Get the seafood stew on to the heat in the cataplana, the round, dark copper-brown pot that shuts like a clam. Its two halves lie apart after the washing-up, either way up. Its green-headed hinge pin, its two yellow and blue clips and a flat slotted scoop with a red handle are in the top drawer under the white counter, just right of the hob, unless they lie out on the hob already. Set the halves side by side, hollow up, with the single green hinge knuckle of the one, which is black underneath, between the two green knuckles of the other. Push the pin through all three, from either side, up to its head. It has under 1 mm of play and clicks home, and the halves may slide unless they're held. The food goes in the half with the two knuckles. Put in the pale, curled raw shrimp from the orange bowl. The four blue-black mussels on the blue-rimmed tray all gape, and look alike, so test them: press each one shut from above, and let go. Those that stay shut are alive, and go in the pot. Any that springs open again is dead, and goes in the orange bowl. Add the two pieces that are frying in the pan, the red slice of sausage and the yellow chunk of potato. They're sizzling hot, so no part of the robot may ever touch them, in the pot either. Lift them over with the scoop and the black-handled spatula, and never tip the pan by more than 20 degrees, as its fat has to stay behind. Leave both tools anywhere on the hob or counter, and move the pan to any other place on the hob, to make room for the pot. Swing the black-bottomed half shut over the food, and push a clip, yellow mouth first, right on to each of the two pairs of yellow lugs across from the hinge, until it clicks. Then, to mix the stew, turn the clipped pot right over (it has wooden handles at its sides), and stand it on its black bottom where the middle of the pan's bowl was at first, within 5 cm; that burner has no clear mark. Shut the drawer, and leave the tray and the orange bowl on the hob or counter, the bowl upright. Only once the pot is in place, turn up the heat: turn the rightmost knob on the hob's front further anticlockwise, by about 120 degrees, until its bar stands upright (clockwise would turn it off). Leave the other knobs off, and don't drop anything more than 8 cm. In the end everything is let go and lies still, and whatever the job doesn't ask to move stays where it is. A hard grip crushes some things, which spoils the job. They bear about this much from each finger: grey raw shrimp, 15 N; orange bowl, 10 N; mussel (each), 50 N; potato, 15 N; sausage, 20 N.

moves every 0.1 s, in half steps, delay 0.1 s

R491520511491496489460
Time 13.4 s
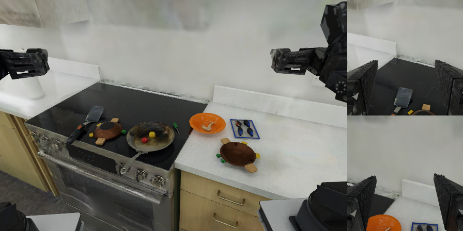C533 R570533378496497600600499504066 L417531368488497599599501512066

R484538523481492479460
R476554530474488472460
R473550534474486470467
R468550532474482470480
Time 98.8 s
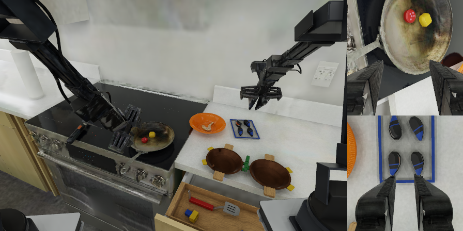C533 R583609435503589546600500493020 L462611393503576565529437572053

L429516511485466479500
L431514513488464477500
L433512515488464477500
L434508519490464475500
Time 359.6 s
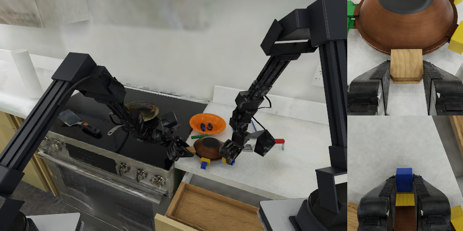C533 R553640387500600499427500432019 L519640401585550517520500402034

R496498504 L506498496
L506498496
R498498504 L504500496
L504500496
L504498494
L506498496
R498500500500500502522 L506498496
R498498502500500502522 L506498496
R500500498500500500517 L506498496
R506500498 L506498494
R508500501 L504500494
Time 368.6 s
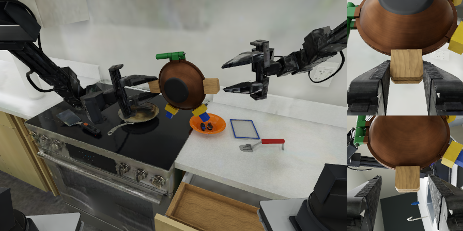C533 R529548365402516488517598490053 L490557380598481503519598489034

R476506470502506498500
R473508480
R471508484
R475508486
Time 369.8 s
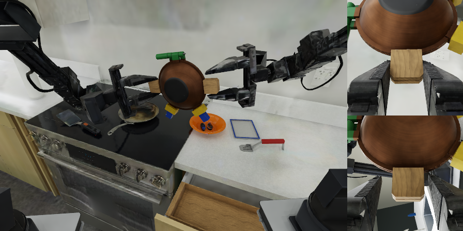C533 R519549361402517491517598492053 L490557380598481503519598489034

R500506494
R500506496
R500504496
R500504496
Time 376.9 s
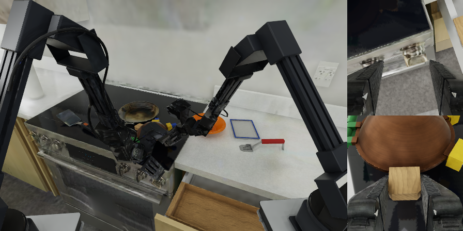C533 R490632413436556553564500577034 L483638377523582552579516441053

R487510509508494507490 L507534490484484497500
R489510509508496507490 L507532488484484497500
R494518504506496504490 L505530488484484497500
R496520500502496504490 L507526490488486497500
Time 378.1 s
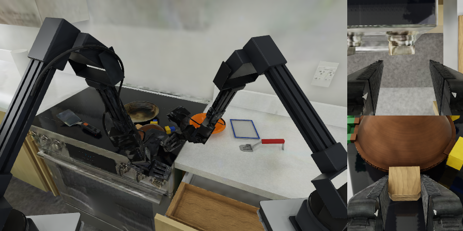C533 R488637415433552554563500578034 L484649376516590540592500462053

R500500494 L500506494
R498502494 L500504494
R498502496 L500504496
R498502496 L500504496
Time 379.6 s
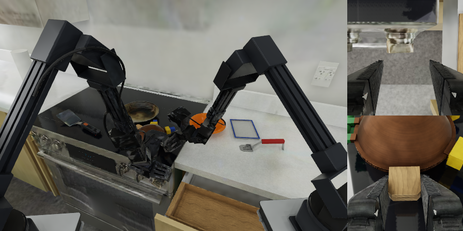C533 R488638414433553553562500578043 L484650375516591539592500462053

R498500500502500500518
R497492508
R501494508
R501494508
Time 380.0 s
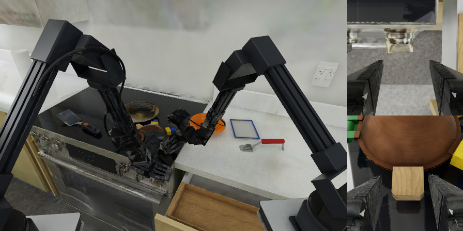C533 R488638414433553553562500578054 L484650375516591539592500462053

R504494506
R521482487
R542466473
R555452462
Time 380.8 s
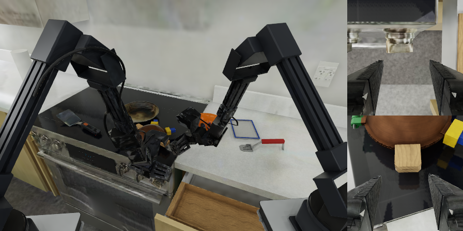C533 R499632405437555555567504574054 L484650375516591539592500462053

R531476460484522503500
R536478446480526503500
R527478458484522503500
R528480452484522503500
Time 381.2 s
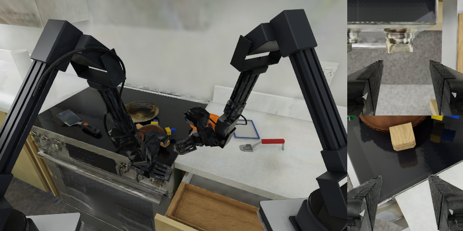C533 R506629397445561558578512561054 L484650375516591539592500462053

R536484440480526503500
R528486448482522503500
R526490442482522503500
R529494432480524503500
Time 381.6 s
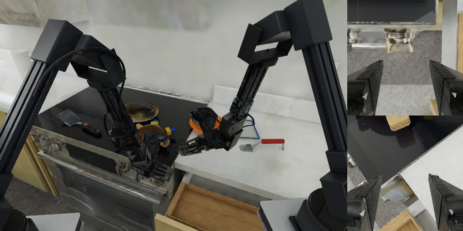C533 R512627387453567558586520547054 L484650375516591539592500462053

R523496435480520501500
R519502431480520501500
R520508423478522500500
R518512421478520498500
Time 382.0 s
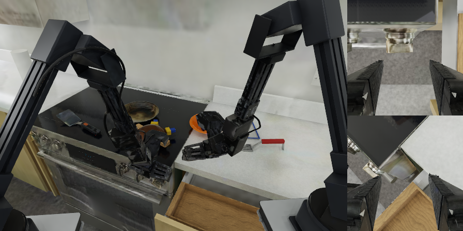C533 R515627377459572556591525534054 L484650375516591539592500462053

R516514419478516496500
R514518417478516496500
R512520413478516496500
R511516435484510495500
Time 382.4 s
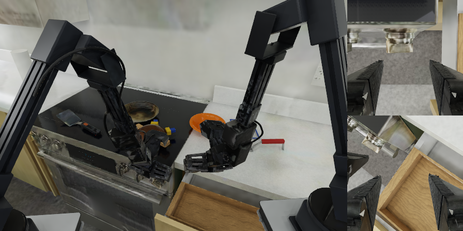C533 R517630364466579550594527522054 L484650375516591539592500462053

R511514437486508495500
R515518429484510493500
R514522413481510491500
R511516435486508493500
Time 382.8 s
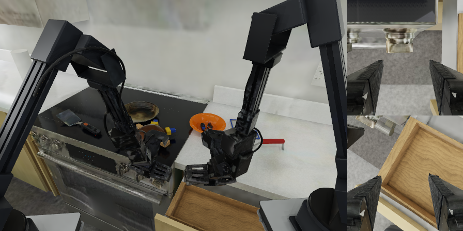C533 R518633351471585544596525514054 L484650375516591539592500462053

R515518435486506493500
R517522427487506491500
R520528411483506487500
R519522433487504489500
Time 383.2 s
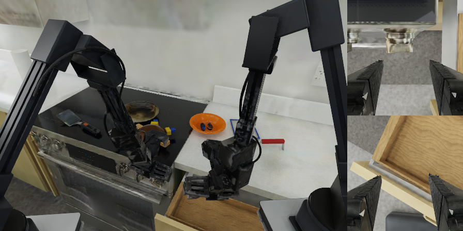C533 R518635340476589539597523509054 L484650375516591539592500462053

R523526433489504487500
R525530428489506485500
R526532420489504485500
R526538422491502483500
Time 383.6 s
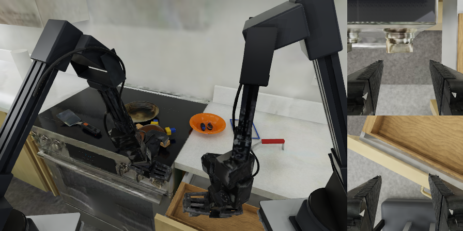C533 R519638330481591536598519505054 L484650375516591539592500462053

R530544424493500481500
R528548424495498482500
R518534445497498486500
R520542451499504486500
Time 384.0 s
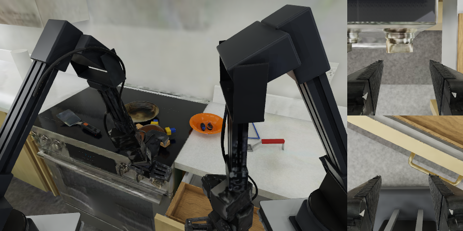C533 R522645317488594533599510506054 L484650375516591539592500462053

R522554451499510486500
R522562445501512486500
R521570453503520488500
R519578465503528490500
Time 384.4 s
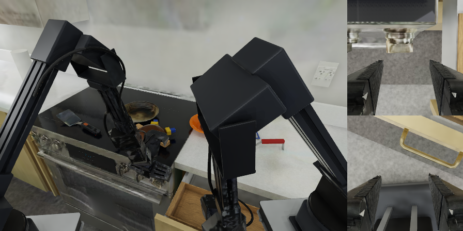C533 R523655309497594534600504498054 L484650375516591539592500462053

R518568477503526490500
R513568487502532494500
R513574493502540494500
R514570501502544496500
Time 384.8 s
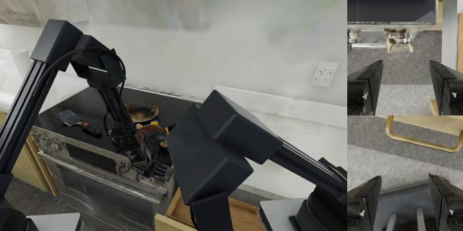C533 R524667306506593535598502479054 L484650375516591539592500462053

R518562507502546498500
R524542526502530498500
R529526540500516498500
R536512559500506496500
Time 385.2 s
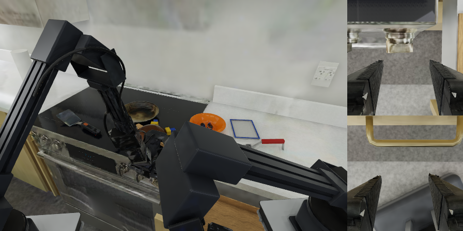C533 R525675309512593535592503461054 L484650375516591539592500462053

R543506571
R552502578
R500500500500500500500
R500500500500500500500
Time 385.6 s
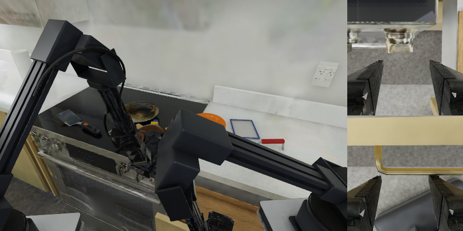C533 R526676318511593535591504460054 L484650375516591539592500462053

R499500490
R504500496
R506500498
R504500498
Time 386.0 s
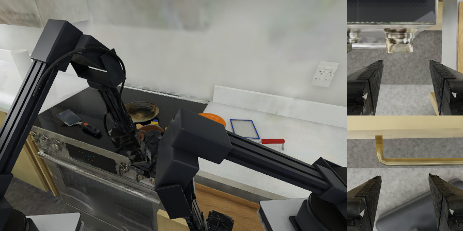C533 R525676317510593535592504462054 L484650375516591539592500462053

R516500497498500496500
R529500494498500494500
R537500493499502492500
R545500491499502490500
R542500499499502492500
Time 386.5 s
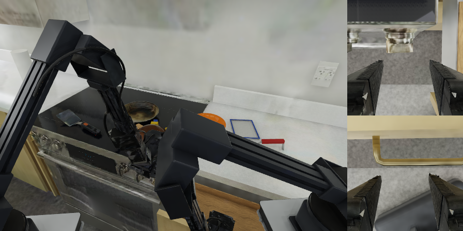C533 R527676316511593535592503461054 L484650375516591539592500462053

R538500507499500492500
R533500514498500494500
R531500520498502494500
R536500531500502494500
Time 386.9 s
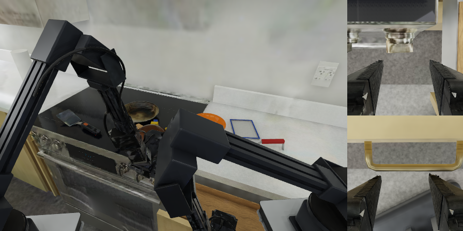C533 R529676318512593534593502462054 L484650375516591539592500462053

R537500537
R541500545500504494500
R541500547500504496500
R548500560
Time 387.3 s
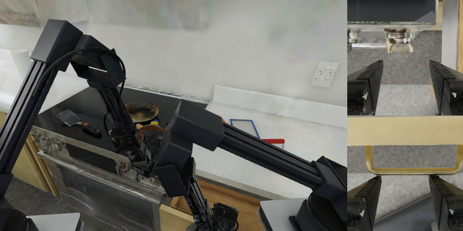C533 R532676326512593534592502462054 L484650375516591539592500462053

R553500570
R544500553
R546500553500504494500
R544500555
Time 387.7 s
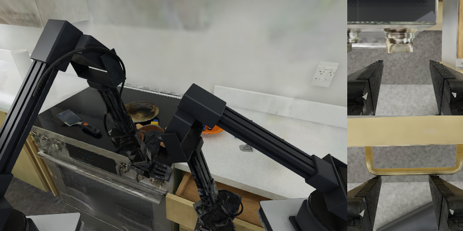C533 R536676336512593535592502462054 L484650375516591539592500462053

R539500541
R542498551
R540498559
R531498546
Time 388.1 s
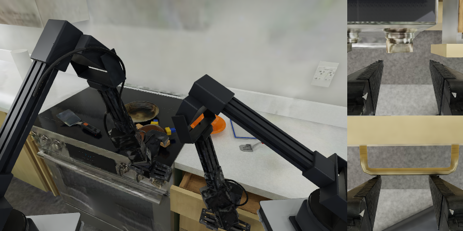C533 R543676345514593534593500463054 L484650375516591539592500462053

R534498557
R531498564
R520498554
R524496556
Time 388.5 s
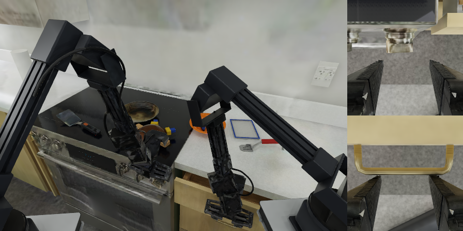C533 R548676354515593534592499461054 L484650375516591539592500462053

R520496550
R516496549
R517496541
R513496535
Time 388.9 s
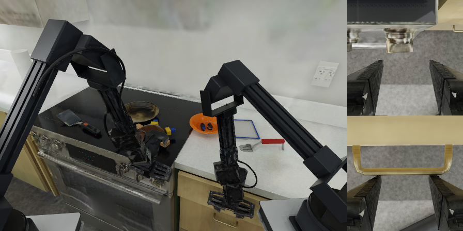C533 R551676361515593534592499462054 L484650375516591539592500462053

R510496531
R510496531
R510496531
R508496527
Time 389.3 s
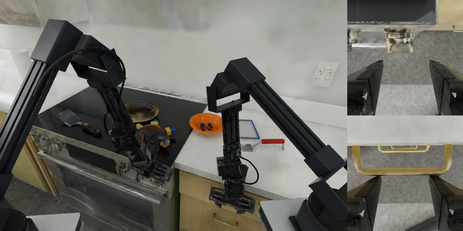C533 R552676363515593534592498462054 L484650375516591539592500462053

R508496527
R508496525
R510496527
R506494523
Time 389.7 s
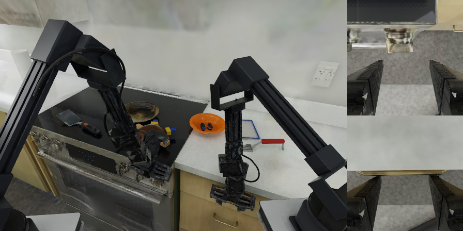C533 R553676366516593534592498462054 L484650375516591539592500462053

R505494518
R503494514
R501494514
R501494512
R501494514
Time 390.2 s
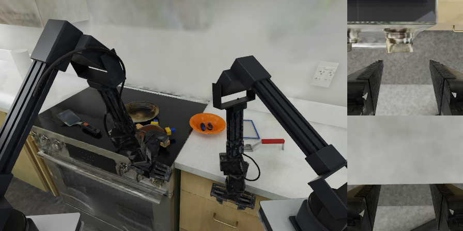C533 R553676367515593533592498461054 L484650375516591539592500462053

R501496512
R501496510
R499496510
R501496508
R501496510
R501496508
R501496508
R501496510
R501496510
R501496510
R501496510
R489488483 L506516506
R479480456 L515532513
R474480444 L519532521
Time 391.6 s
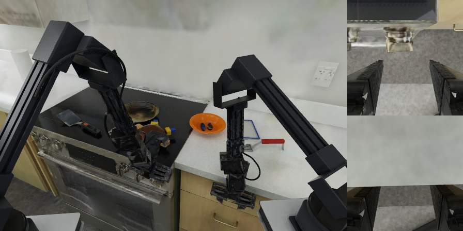C533 R552674366515592536591501459054 L485653376516591538592500461053

R476462438498494500500 L517530519
R486444441496496498500 L515530515
R493448453 L513524515
R497444458 L509520511
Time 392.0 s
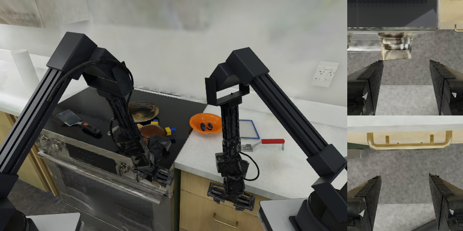C533 R548666361514592537592502461054 L486658377516591538592500461053

R499434460494498498500 L509520511
R501436464494498498500 L507520509
R499440464494498498500 L507518511
R501448464494498498500 L505518508
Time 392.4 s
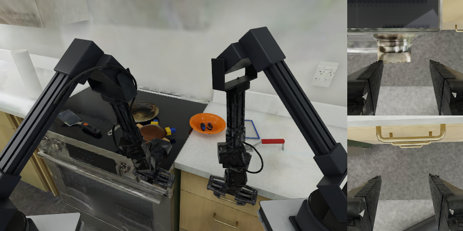C533 R547654358514592537592502460054 L487661377516591538592500461053

R500454466494498498500 L506518506
R504464466494498498500 L505514508
R502474468494498498500 L505510508
R504488472494498498500 L508512507
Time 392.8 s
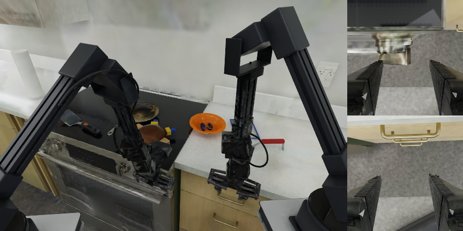C533 R546645356514592537591503460054 L487664377516591538592500461054

R504500474494496498500 L508516505
R506506476494496496500 L512514505
R504506478494496496500 L512514505
R504508476494496496500 L514510503
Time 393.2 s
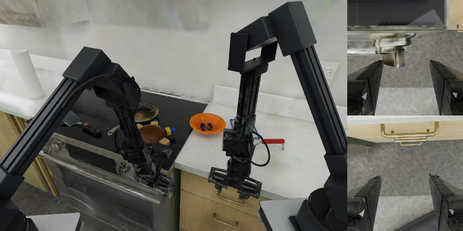C533 R547645356514592537591502460054 L487666377516591538592500461054

R502506478494496498500 L514508501
R505506480494498498500 L518502501
R507506488 L520500501
R505506492 L520500499
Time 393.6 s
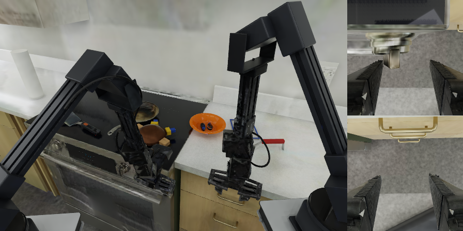C533 R547645354514593535592501461054 L487668377515591539593500463054

R502504494 L522498498
R502502496 L520498497
L522496500
L522496500
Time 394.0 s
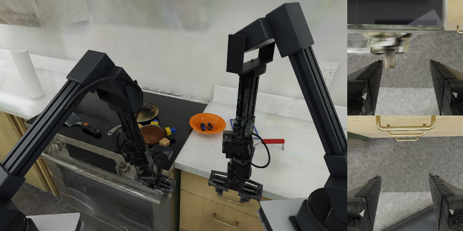C533 R547645353515593535592500461054 L488668377515591539593500463054

L520496499
L518496501
L518496501
L516498501
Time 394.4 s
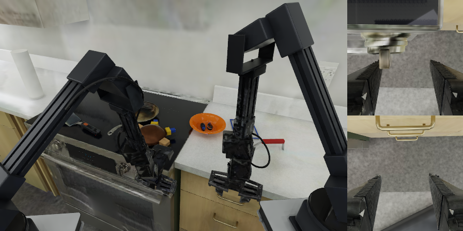C533 R547646353515593535592500461054 L488668377515591539593500463054

L514498503
L512496501
L510498501
L510498501
L510498501
L510498501
L510498501
L510498501
L510498501
L510498501
L510498501
L500496504
L485494507
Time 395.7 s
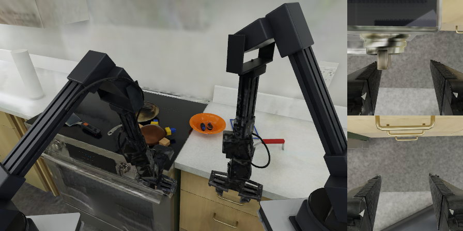C533 R547646353515593534592500461054 L489668377515591539593500463055

L474464496
L465434483
L457402479
L454392475
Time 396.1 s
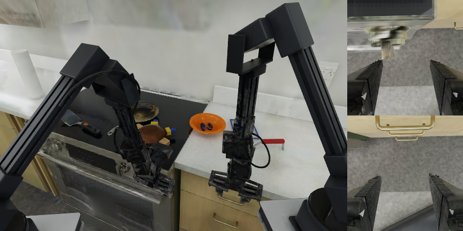C533 R547646353515593534592500461054 L486659374517591538591500459054

L443390478
L435392479
L425394485500494500500
L417396490498492500500
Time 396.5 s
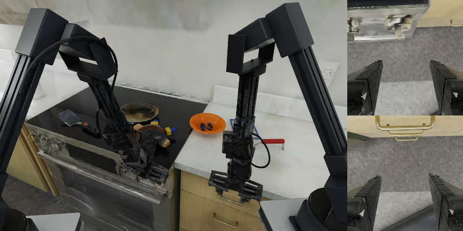C533 R547646353515593534592500461054 L480640369518590539590500457054

L415398490498490502500
L417400486498490500500
L441438490496486498500
L460474495496484498500
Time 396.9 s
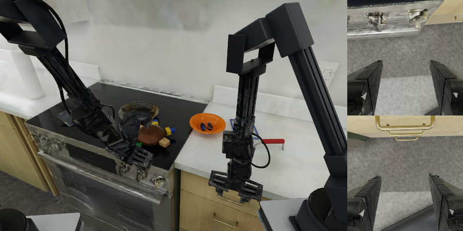C533 R547646353515593534592500461054 L470623368518590540590501456054

L472498496496486500500
L476502498496488500500
L478502498498492500500
L478502498498492500500
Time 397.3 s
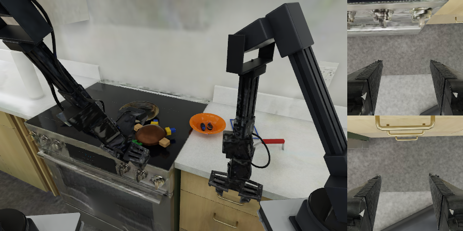C533 R547646353515593534592500461054 L469623367517590539591500459054

L482502501498494500500
L488502501
L494502500
hold
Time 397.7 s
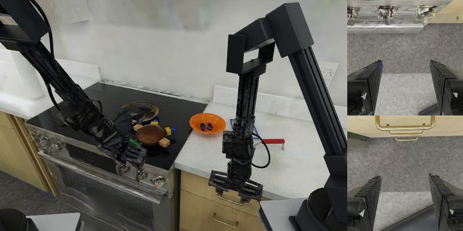C533 R547646353515593534592500461054 L467623367516591539592500461054

hold
hold
hold
hold
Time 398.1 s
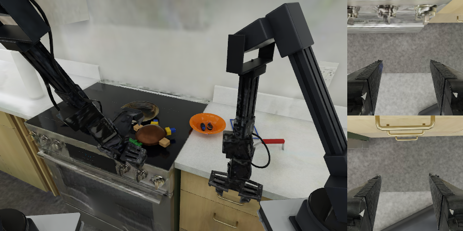C533 R547646353515593534592500461054 L467623367516591539592500461054

hold
hold
hold
hold
